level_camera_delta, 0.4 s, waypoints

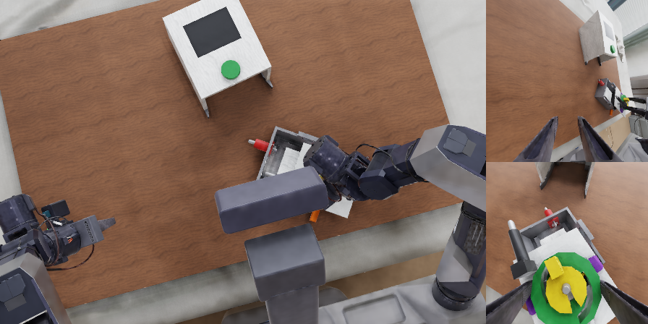R 171 1208 151, -16 97 16, 76 2 65, 80. L -261 1153 59, 52 78 34, 77 -60 20, 26. Camera 1342, 0 99 15, 100 0 0

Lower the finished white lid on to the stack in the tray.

R481497511501500501460 L500500500500500500501
